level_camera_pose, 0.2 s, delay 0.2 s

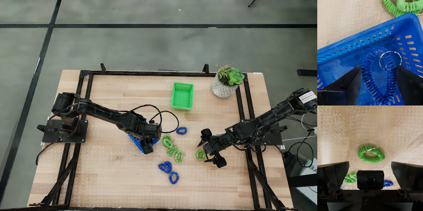R 221 995 198, -52 83 -19, 35 0 -94, 73. L -55 976 274, 23 97 8, 30 1 -95, 36. Camera 1030, 0 91 42, 100 0 0
R555749300448583481535500406073 L486744318523597508530501405036

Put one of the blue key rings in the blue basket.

R555750299448583481535500406072 L486746318523597509530501405000
